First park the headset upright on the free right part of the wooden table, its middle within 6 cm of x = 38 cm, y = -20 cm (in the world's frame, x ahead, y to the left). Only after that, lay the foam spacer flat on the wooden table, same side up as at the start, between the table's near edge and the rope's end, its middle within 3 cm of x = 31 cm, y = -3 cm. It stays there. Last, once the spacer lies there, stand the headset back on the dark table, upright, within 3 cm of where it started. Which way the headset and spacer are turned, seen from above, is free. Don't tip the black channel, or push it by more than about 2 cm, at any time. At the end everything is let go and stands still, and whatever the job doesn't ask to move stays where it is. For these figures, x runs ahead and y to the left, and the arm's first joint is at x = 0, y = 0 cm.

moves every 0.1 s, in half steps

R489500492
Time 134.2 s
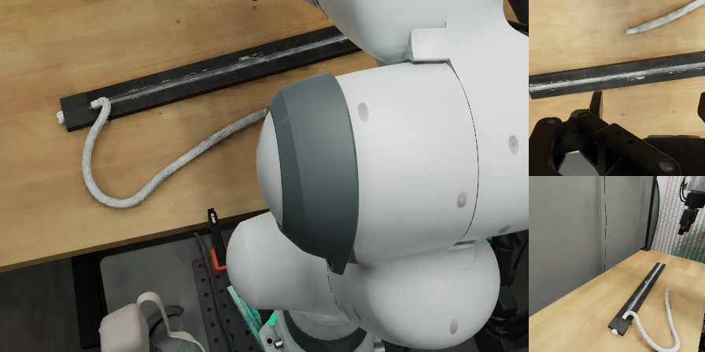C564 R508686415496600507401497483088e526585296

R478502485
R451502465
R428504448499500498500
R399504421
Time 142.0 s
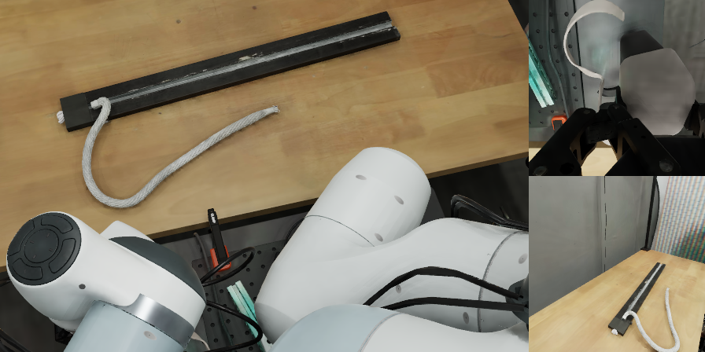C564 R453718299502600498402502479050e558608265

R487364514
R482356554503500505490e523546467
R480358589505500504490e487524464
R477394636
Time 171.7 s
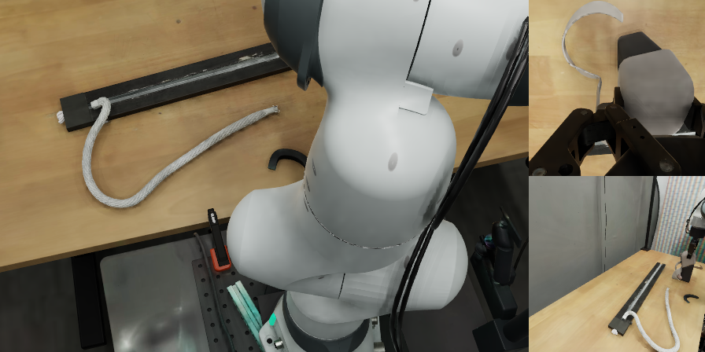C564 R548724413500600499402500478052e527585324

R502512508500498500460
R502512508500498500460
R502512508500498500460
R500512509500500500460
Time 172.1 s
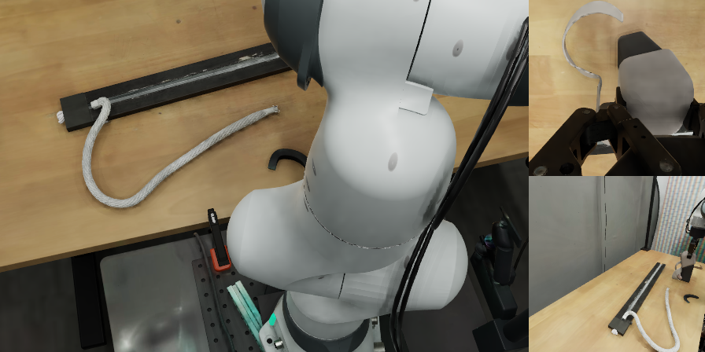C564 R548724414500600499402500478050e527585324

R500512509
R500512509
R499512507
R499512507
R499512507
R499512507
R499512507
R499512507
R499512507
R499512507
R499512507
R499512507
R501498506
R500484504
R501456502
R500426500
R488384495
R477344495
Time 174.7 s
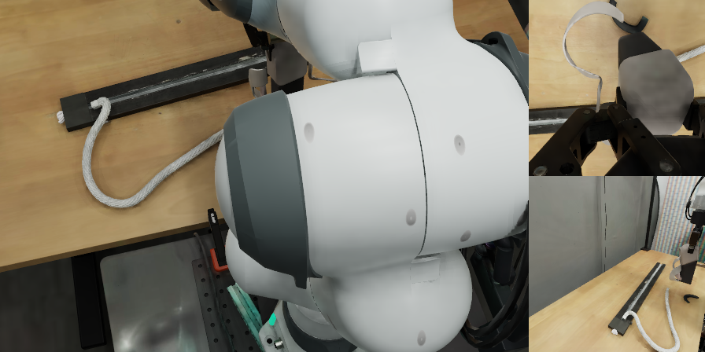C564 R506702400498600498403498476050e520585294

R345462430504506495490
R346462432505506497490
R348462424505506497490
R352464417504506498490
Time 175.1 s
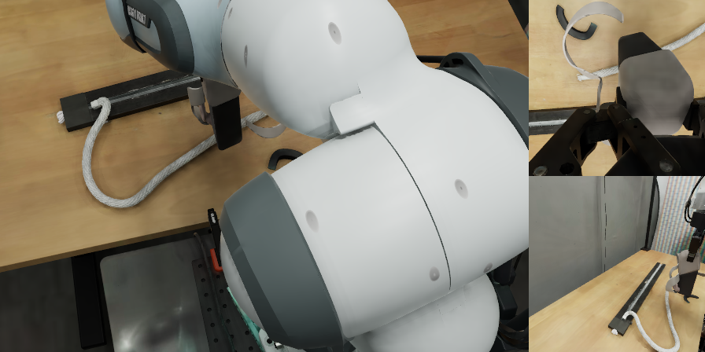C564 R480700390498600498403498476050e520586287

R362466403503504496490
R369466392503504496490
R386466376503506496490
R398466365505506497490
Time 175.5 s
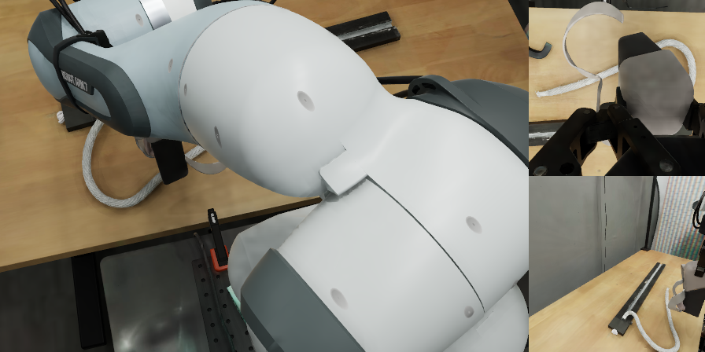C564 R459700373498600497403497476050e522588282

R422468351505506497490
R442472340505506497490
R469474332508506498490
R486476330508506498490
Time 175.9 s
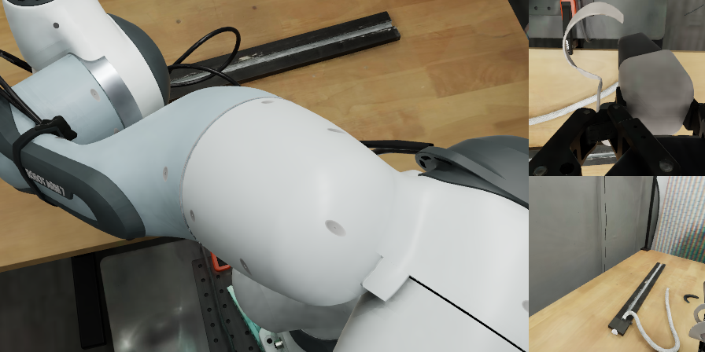C564 R448699349499600495403498476050e530593272

R505478328509506500490
R520478329509506500490
R530482330512506500490
R533484333512506500490
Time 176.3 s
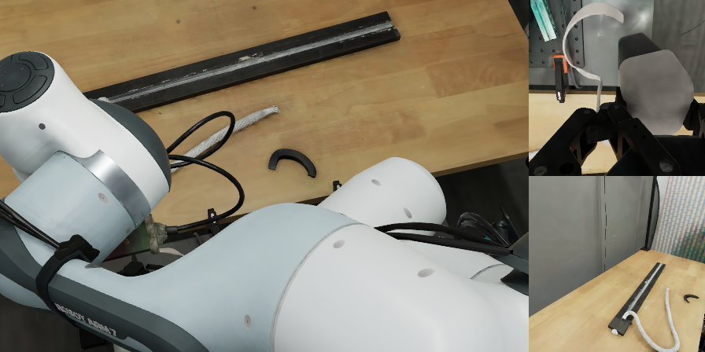C564 R448699324500600495403498476050e545602263

R531508346513508502490
R529532358511508503490
R524560402508508502490
R520578441507506501490
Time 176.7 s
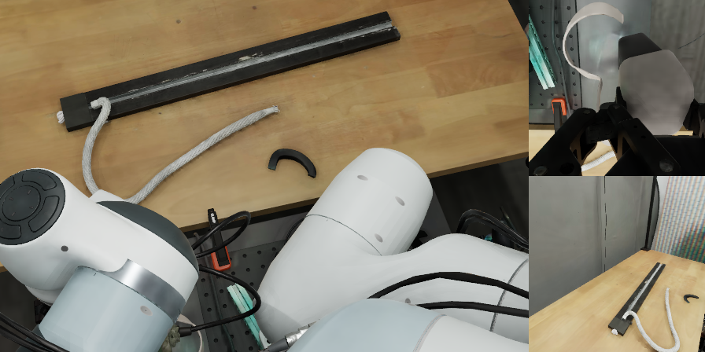C564 R452706299500600497403499476050e563614262

R507568480507506501490e506518485
R498556501505506502490e486506483
R493528504504506503490
R488510502
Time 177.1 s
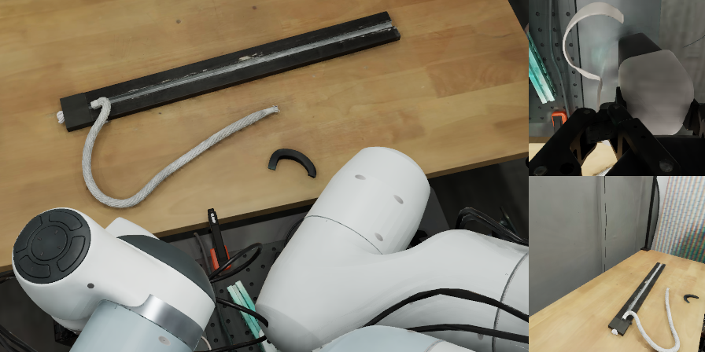C564 R454716298499600499403499478050e564615261

R487496501
R486492499
R487492501
R487492501
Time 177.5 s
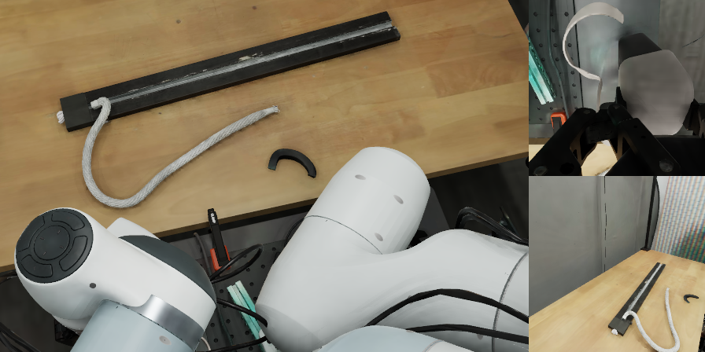C564 R454716298499600499402498478050e564615261

R488492500
R490492499
R492494498
R496496497
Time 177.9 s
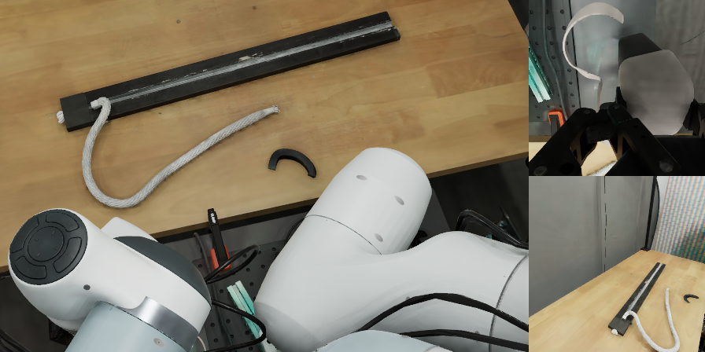C564 R452715298498600499402498479050e563615260

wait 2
R504500498
R504500498
R504508498
R504516498
R504522498
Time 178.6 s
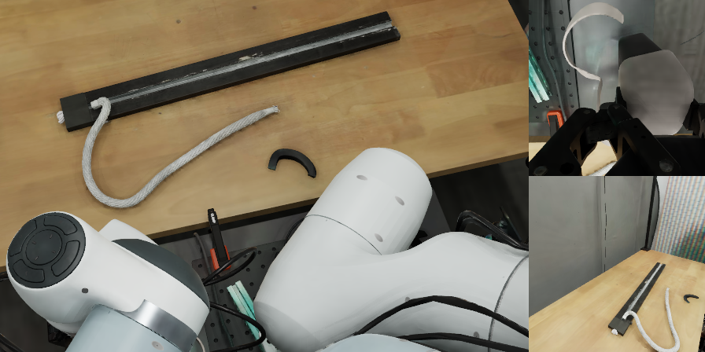C564 R452716297498600500402498478050e562615260

R503528501
R502528504
R499526507e483494494
R500524509e484496493
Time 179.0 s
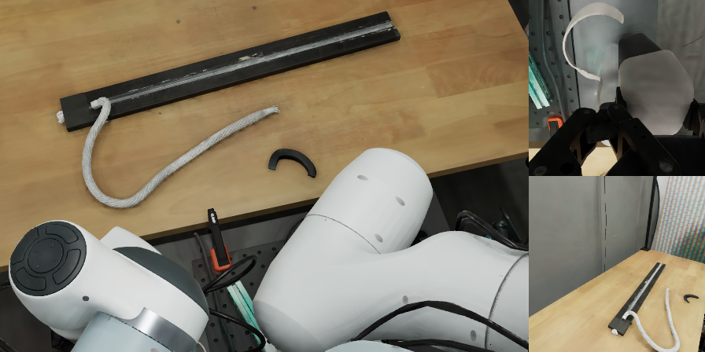C564 R453719296499600499402499479050e561615259

R499520510
R500518512
R499518510
R499514510
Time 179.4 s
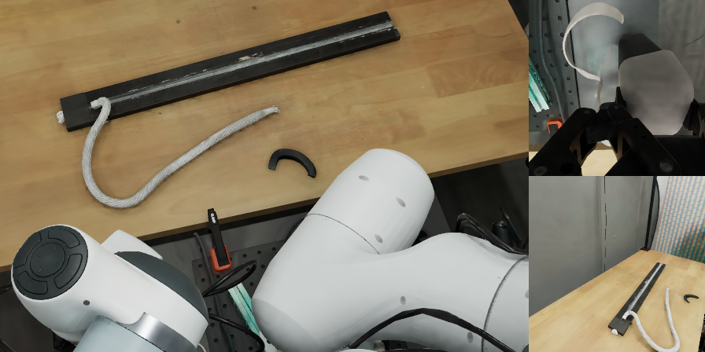C564 R453721296499600499402499480050e560615258

R499512510e490496499
R500508512e492496498
R500508512
R499508510
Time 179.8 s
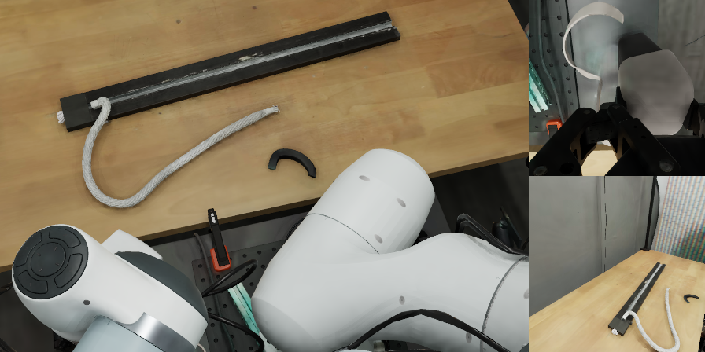C564 R452721296499600499402499480050e559615257

R500508509
R500508509
R502508508
R504508507
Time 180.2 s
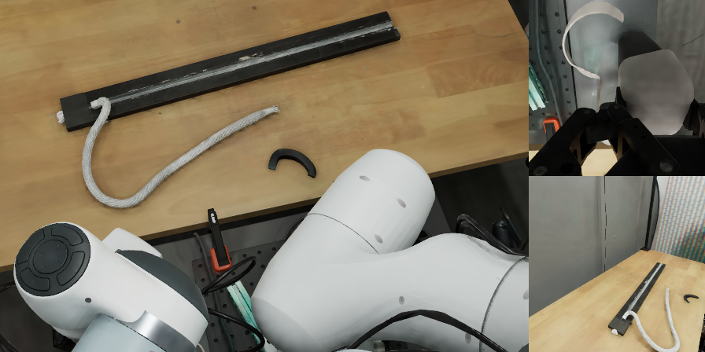C564 R452721297498600499402498479049e559615257

R505506504
R504506503
R505506502
R505506502501500497520
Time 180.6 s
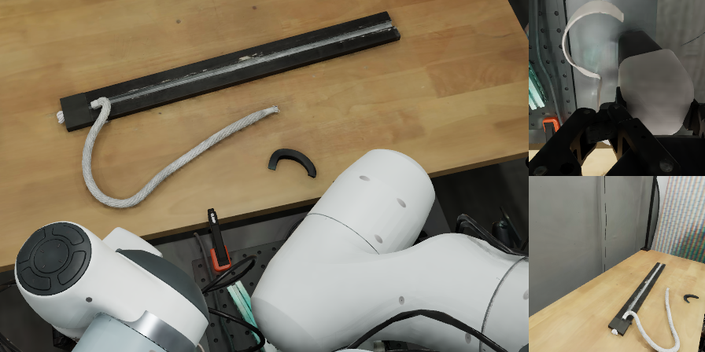C564 R452721297498600499402498479049e559615257

R505506502501500497520
R505506502501500497520
R505506502499500498512
R504506500
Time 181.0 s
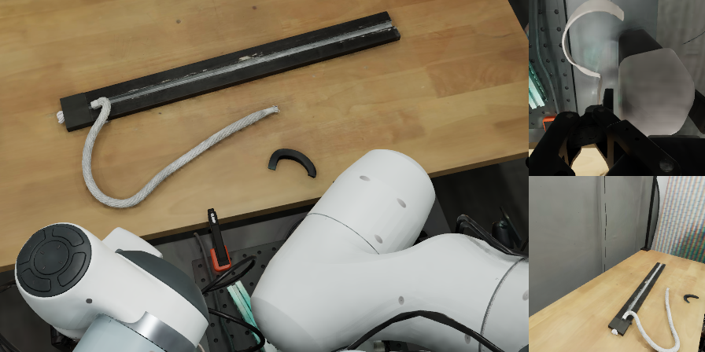C564 R452721298498600500402498479069e559615257

R504504500
R504504500
hold
hold
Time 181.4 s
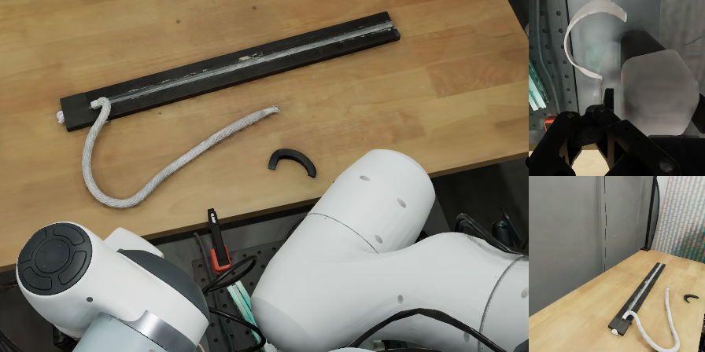C564 R452722298499600499402499479069e558614257

hold
hold
hold
R500488500500500500519
R500478500500500500519
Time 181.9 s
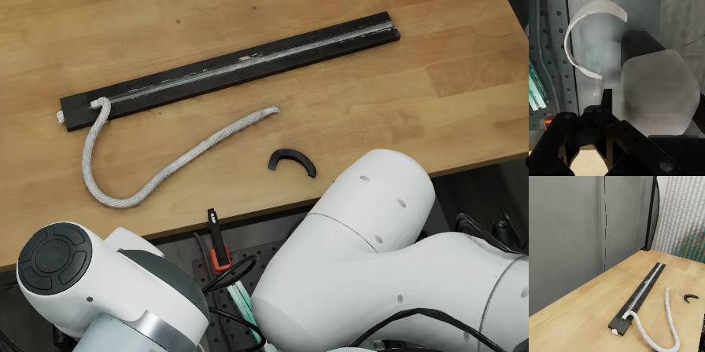C564 R452722298499600499402499479076e558614258

R500454500500500500517
R502434499502500499507
R503408501
R504390503
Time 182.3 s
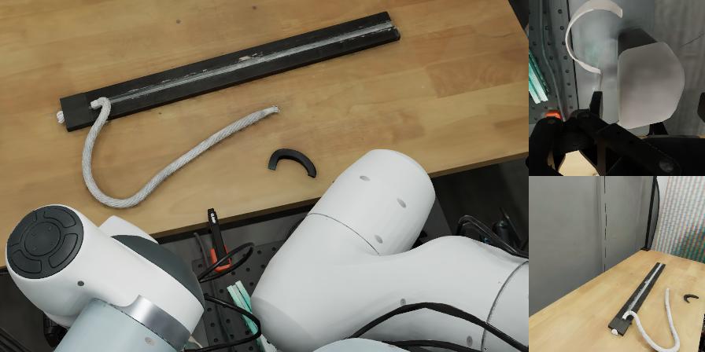C564 R451715299499600498402498478088e560616257

R504392511e531554478
R504400520e516544475
R506422527
R506438527
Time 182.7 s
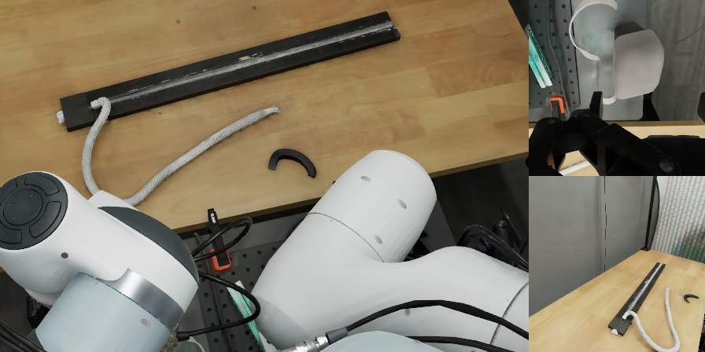C564 R450703301497600498402497478088e562620256

R508458518
R510472510
R514480504
R514482501
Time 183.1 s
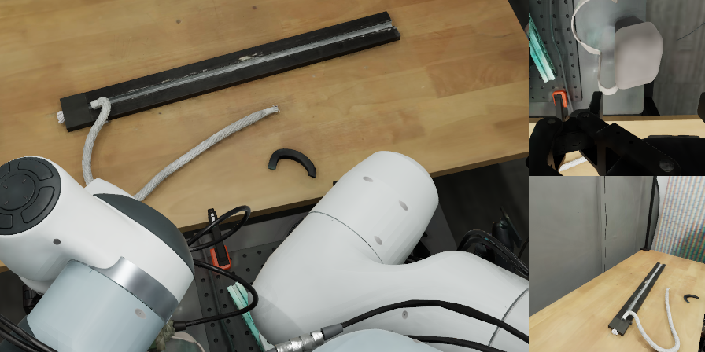C564 R450700302498600499402498479088e561620254

R510484501
R505488502
R503494501
hold
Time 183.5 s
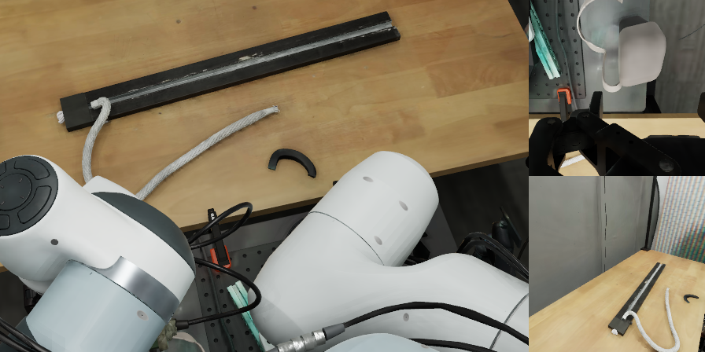C564 R451698302499600500402499478088e562622254

hold
hold
hold
hold
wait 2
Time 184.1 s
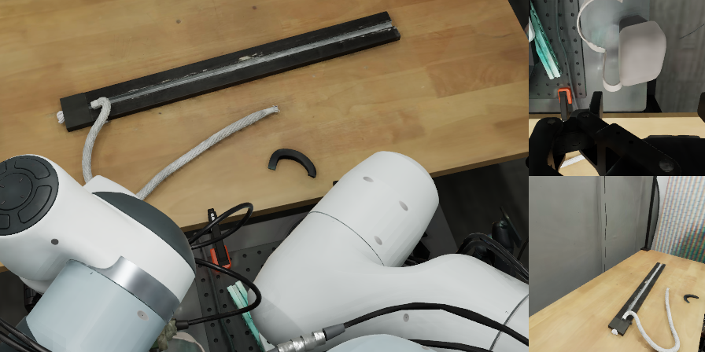C564 R452698303499600500402499479088e562622254

hold
hold
hold
hold
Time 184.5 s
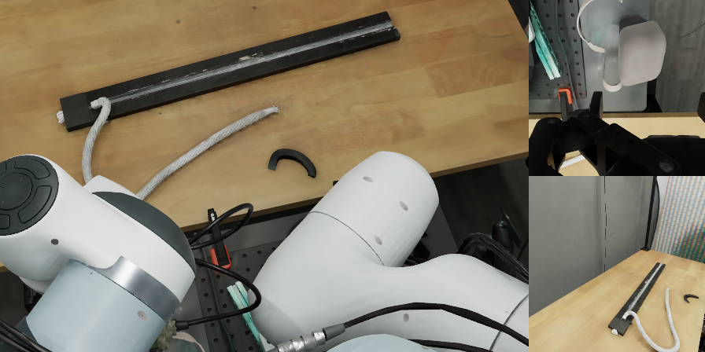C564 R452698303499600500402499479088e562622254

hold
hold
hold
hold
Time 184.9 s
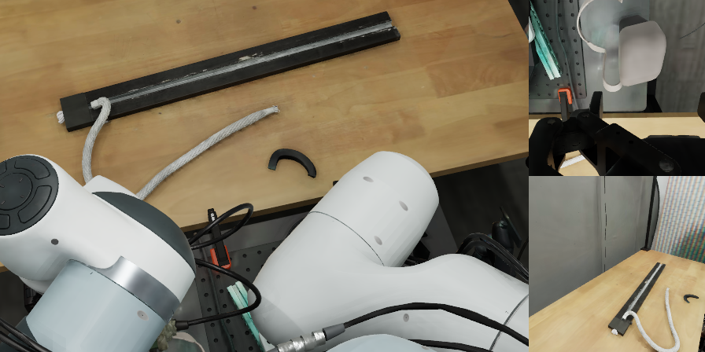C564 R452698303499600500402499479088e562622254

done
